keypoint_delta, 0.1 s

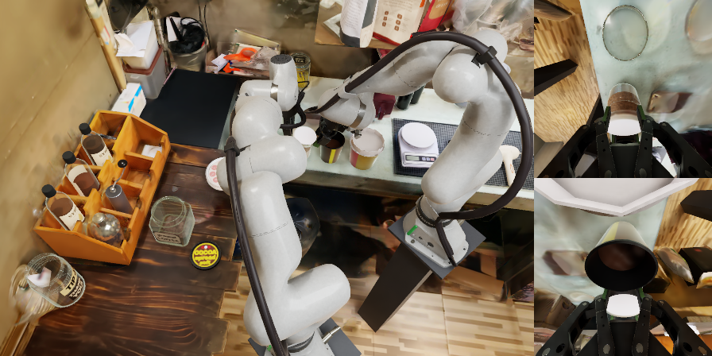R 196 1155 1004, -36 93 7, -17 0 -99, 50. L 94 1138 1021, 14 99 -2, 16 0 99, 50. Camera 1253, 0 82 58, 100 0 0

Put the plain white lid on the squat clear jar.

R491507500496499496498499505 L499512499502499497504500505
